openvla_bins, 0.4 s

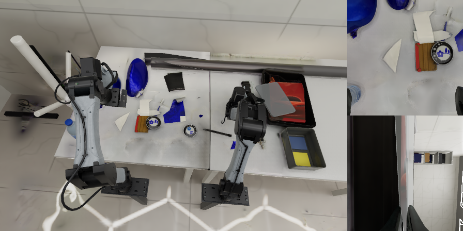R 471 -76 1019, 95 -15 27, 16 -51 -85, 7. L -246 -65 767, 2 5 100, 100 9 -3, 98. Camera 931, 0 -50 -87

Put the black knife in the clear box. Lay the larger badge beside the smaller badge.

128 129 128 127 128 126 114 128 128 128 128 128 128 255
